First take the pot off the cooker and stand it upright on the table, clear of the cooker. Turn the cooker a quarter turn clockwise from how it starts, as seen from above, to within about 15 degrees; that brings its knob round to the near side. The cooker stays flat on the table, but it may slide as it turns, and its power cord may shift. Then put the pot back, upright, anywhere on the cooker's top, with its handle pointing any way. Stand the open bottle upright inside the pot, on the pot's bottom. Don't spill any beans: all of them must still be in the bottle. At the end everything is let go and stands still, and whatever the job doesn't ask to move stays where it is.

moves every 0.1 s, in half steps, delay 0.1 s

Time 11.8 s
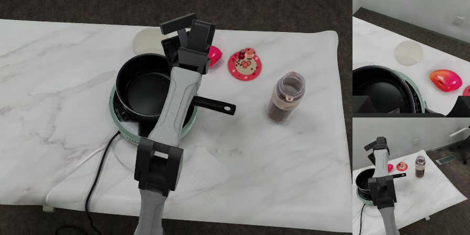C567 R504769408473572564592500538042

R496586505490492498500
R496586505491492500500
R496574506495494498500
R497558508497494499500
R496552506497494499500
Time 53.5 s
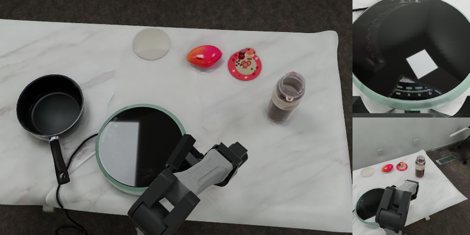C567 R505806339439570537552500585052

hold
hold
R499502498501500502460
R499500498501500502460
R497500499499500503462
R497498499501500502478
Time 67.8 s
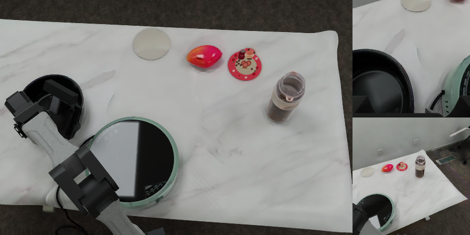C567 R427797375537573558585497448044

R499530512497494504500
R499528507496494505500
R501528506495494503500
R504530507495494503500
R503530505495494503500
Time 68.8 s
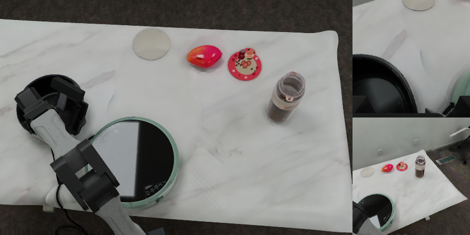C567 R429802380536572559586499449044

R499514494494496501500
R497512495495496503500
R497510495496496502500
R500508496
R501506497
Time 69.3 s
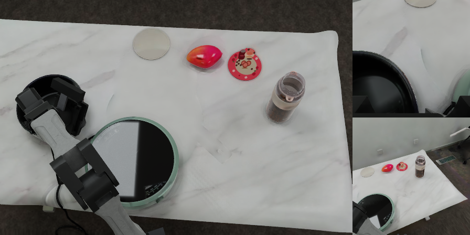C567 R429804379535574558586498450044

hold
hold
hold
hold
hold
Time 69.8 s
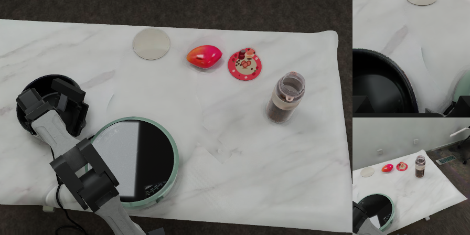C567 R429805379534574558587498450044

R502498499500500500460
R502498499500500500460
R500498500500500500471
R501498497500500500489
R500498496500502500491
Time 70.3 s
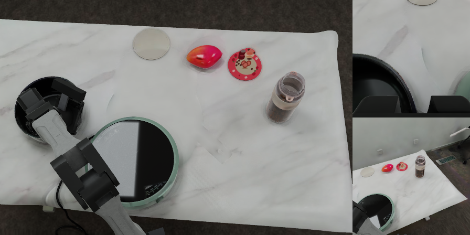C567 R429805380534574558587498451009

R500498496500500500491
R501498497500500500491
R499480507507502501491
R498464517513504503491
R498442517513504503491
R498420519514504502491
R498402514510502502491
R497388513510502502491
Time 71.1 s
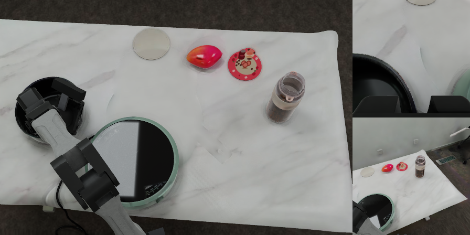C567 R430804379535575556587496450009

R496396509509502504491
R490404512511500508491
R487416518514502511491
R483422524518502513491
R477426530520502517491
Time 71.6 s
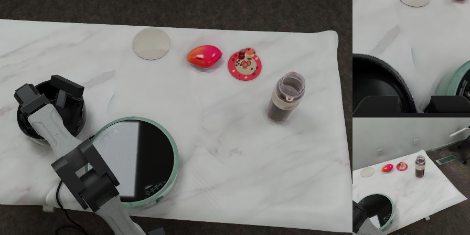C567 R432798375540577550586487451009

R474428536523502518491
R472428537523500519491
R470430538525500518491
R473436534523500518491
R478448527519500515491
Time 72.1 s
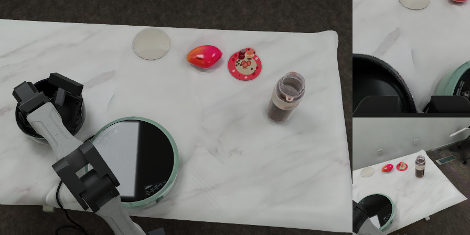C567 R432795376539576552587489451009

R486468521514502511491
R494490510506500504491
R499508503
R502512499
R502512499
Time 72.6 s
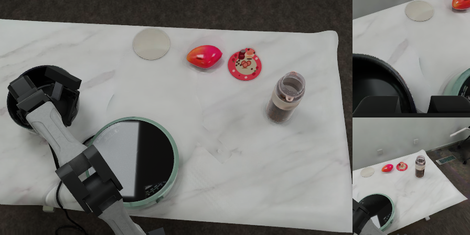C567 R429788379534574558587499451009

R502512499
R504512498
R502512499
R502512499
R502512499
R504510498
R504510498
R502508499
R502506499
R502504499
R502500499
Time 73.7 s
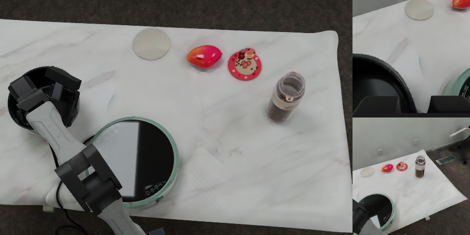C567 R429789379535574557587498451009

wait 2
R531474486
R562450472
R581438461
R589420459502496504491
R577418467505494506491
R571436463504484507491
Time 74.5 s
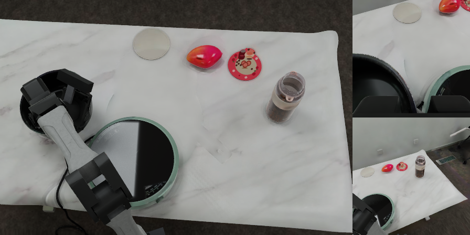C567 R441784374537574556586494450009

R568460461501476506491
R567478459496472506491
R566484462498466505491
R562484468502462508491
R558484472505458509491
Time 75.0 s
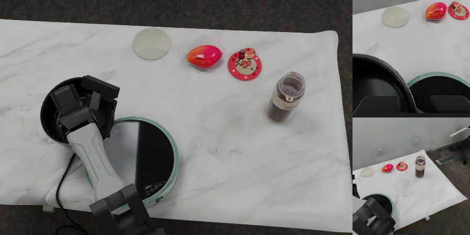C567 R459779366533575558590493458009

R556484473505456509491
R553486477505454511491
R551490476505452511491
R550492474505450509491
R547494473505448509491
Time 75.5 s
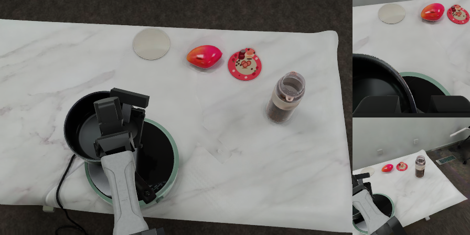C567 R477778358522576562596495473009

R544494473505446509491
R542502472505444509491
R534508474505444509491
R522512477505446509491
R498508488505454509491
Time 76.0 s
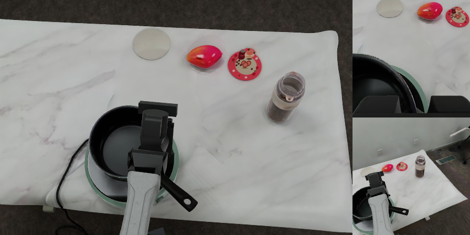C567 R494779351510577563599495489009

R479518495505460511491
R469524500507468510491
R466532500506476512491
R472528499504482512491
R477518503505484511491
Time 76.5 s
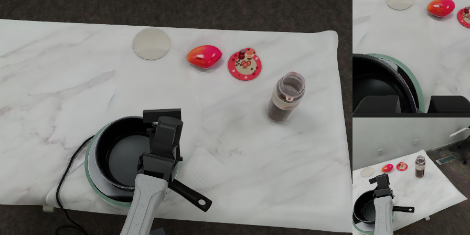C567 R495784349502577563600496503009

R481506507507486510491
R479508507507488510491
R479514504505488511491
R478520500504488512491
R479526498503490510491
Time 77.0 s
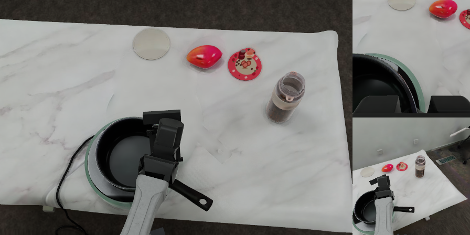C567 R495786350500576565600496504009

R478522496500490509491
R478518493500490509491
R480514492498492510492
R480514492498492510491
R478514491498490510491
R478514491498490510492
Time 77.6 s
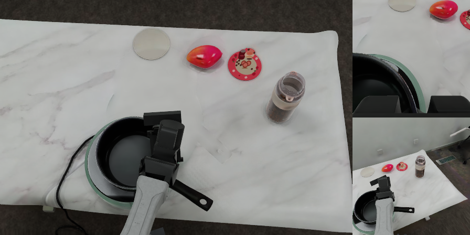C567 R495787351500575567600496505009

R478512491498490510491
R479514490496492509492
R483514489495494507492
R485514488494496505492
R488514486492496506492
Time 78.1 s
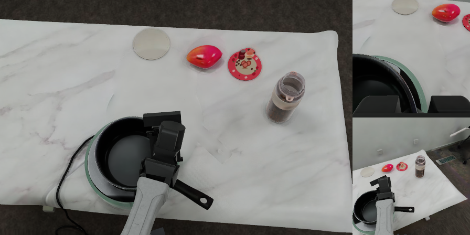C567 R494787351497573569600497507008

R490514485491498505492
R491514487491498505492
R494514485490500503492
R494514485490500503492
R495514487490500503492
R495514487492500502492
R495512487492500502492
R495512487492500502492
R495512487492500502492
R495512487492500502492
R495512487492500502492
R495512487492500502492
R495512487492500502492
R495512487492500502492
R495512487492500502532
R495512487492500502532
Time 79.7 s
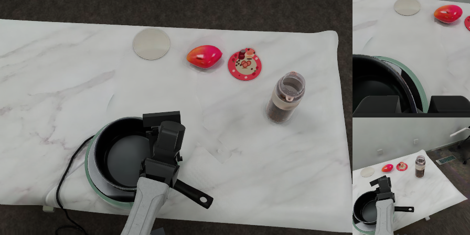C567 R494787351495572569600499508010

R496512488492500502528
R514490513506504495506
R525472535519506488500
R525472535519504488500
R523472536519504488500
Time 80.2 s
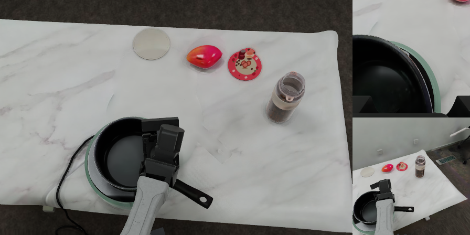C567 R490792345490579560599506510040

R522472534517504489500
R519474528515504490500
R514440513512502494500
R511408499509500495500
R514382488505502497500
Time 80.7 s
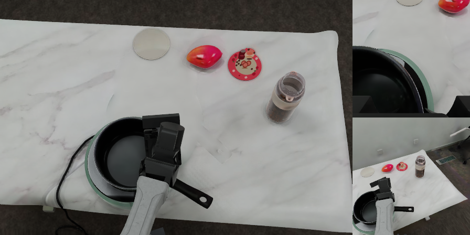C567 R492787349494575565600501508040

R516384474500504500500
R545418479496514502508
R571446488493520504508
R579474500493522504511
R573488512494520505505
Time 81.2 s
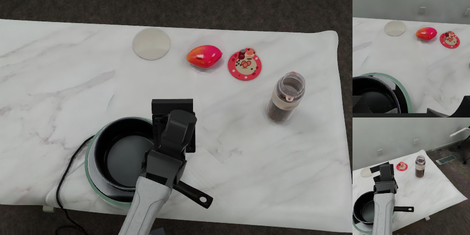C567 R504761352506567574600496496050

R564490514497518504500
R541494510499510503500
R547492516504512503505
R558490524505516502505
R577486532507522501500
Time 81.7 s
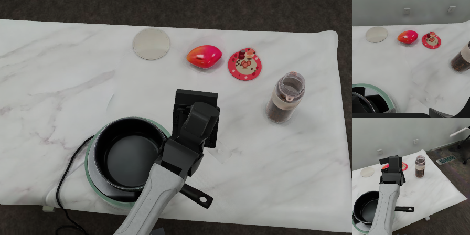C567 R516758355515567573599496484058

R558488529507518501500
R561490527509520500500
R568492528509522500500
R587492534511528499500
R567496526508522498500
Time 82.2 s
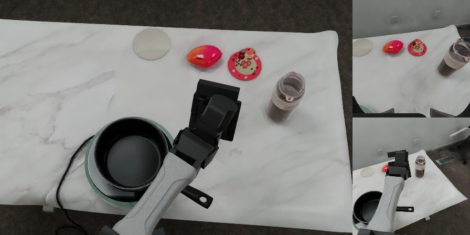C567 R529755360525562574596496471059

R566500527508522498508
R571498529511524499508
R590500535512528498500
R572504526509522500500
R572504526508522498500
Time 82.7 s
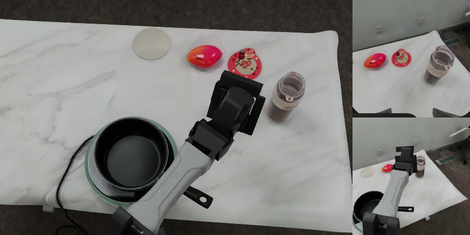C567 R542755366538557573590496457068

R575500529511524499500
R584498533512528498500
R571504524508524498500
R562506520506522499506
R554506517506518499506
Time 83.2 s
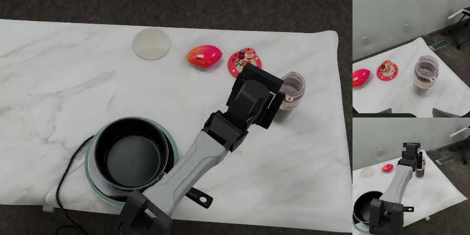C567 R555754371549552570583497445069

R553504515507516501500
R548508511505516502500
R541512510504514503500
R534512509503512501500
R529512508503510501500
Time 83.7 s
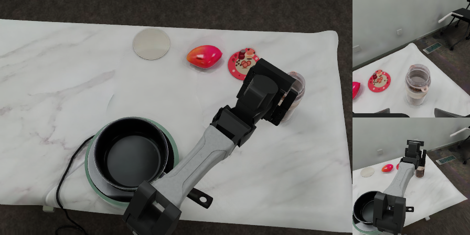C567 R563753374555548568578499437074

R528514506501508502500
R528512506501508502500
R529514508501508502500
R524514503499506503500
R517516502499504503500
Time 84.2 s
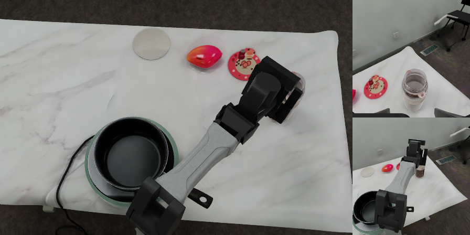C567 R566753376559546567576499434074

R513516500
R511516499
R510518497
R510518497497502504500
R508518498
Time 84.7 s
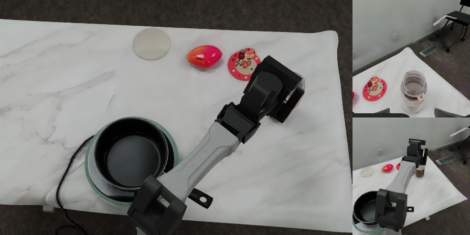C567 R567753376559545566575499434074

R504512500
R500506500
hold
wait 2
R516512519
R534526539
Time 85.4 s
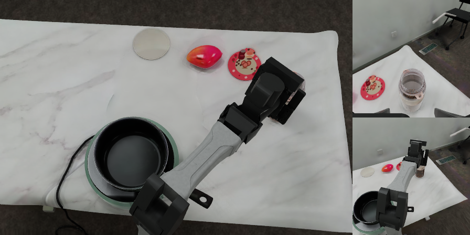C567 R568755376559547566574499433074

R539532545
R544540550
R542536546
R538520543
R534512539
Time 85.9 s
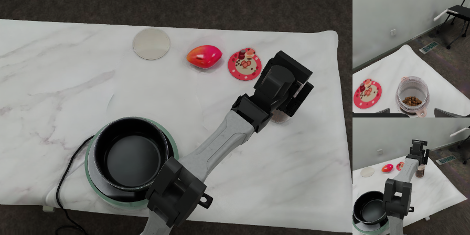C567 R576763385559549565574499433074

R528508533
R526506529
R519510524
R513512516
R511514512
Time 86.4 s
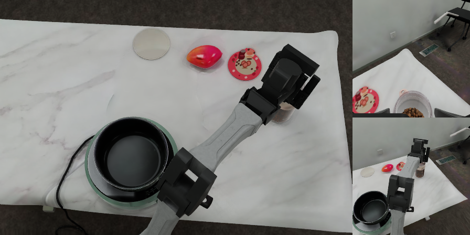C567 R582765391559547565574499433074

R509514513
R511514512
R511514512
R511516512
R507512510
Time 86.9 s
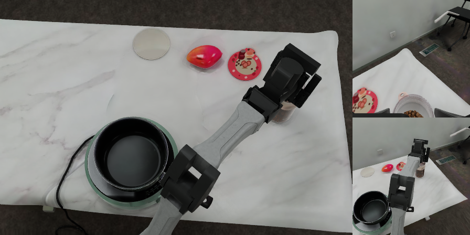C567 R583767392559547565574499433074

R505508506
R503504505
R503502505
R503502505
R502504504
R502504504
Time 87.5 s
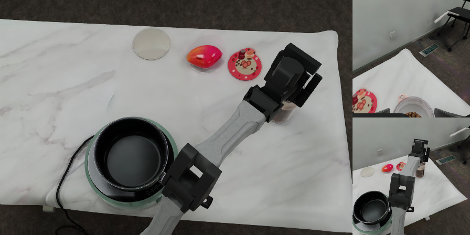C567 R584768393559547565574499433074

R501506502
R500504500
hold
hold
hold
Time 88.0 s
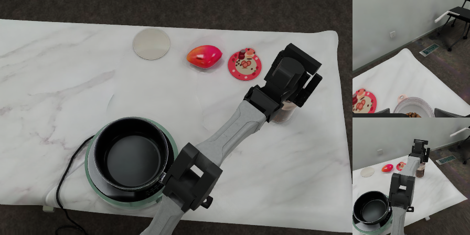C567 R584768393559547565574499433074

R500498500500502500460
R500498500500502500460
R500500500500500500460
R500498500500500500460
R498498501500500500460
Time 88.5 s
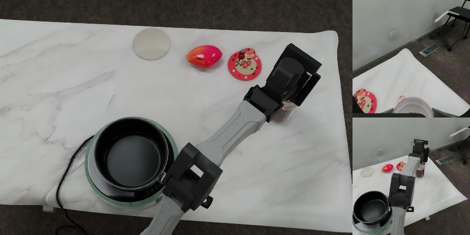C567 R584768394559547565574500433060

R500498500500500500460
R506460508509500491490
R512420514519500484490
R515394517523500479490
R516368519526500476490
R512368514523500479490
R506380508519500484490
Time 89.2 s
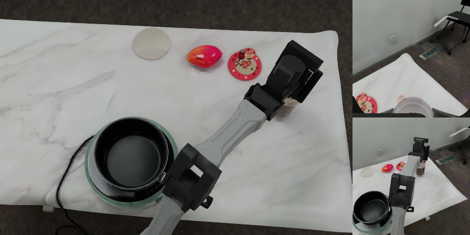C567 R585762395561543567574500433060

R499424498508500494490
R491466491497500504490
R490484489496500505490
R491500491494500505490
R495506494496500505490
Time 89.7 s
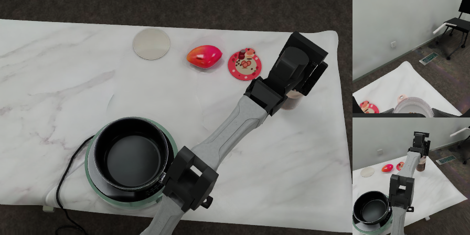C567 R585754395561541568574500433060

R496504497497500504490
R497498499498500501490
R497490499
R500486500502500499490
R500486500
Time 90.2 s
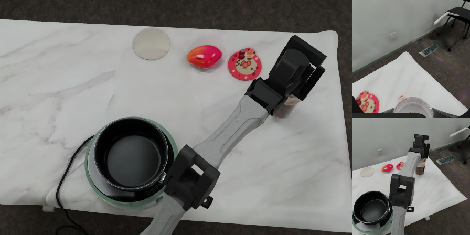C567 R584760394559548565574500433060

R500488500502500499490
R501484502
R501484502
R502478504
R502474504506500495490
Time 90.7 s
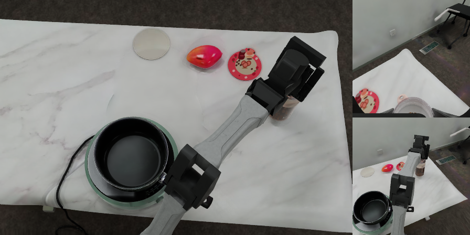C567 R584762393558551564574500433060

R503470505506500495490
R503470505506500495490
R503472505506500495490
R502480504504500495490
R501488502
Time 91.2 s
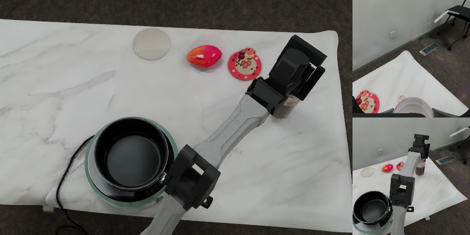C567 R584761393558549565574500433060

R500488500
R500488500
R500490500
R500490500
R499492498
R499494498
